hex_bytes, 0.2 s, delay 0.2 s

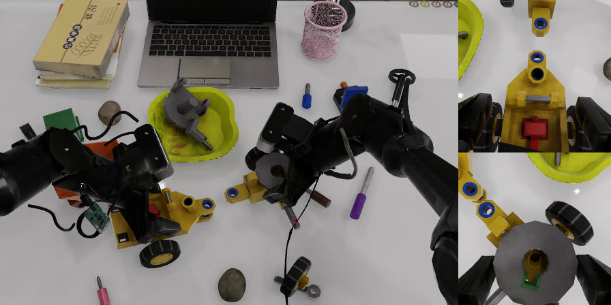R 87 653 401, -43 88 19, 42 1 91, 74. L -104 641 344, 52 84 18, 34 -1 -94, 79. Camera 726, 0 83 56, 100 0 0

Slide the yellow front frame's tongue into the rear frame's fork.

800800800800800800A348008008008008008001CA
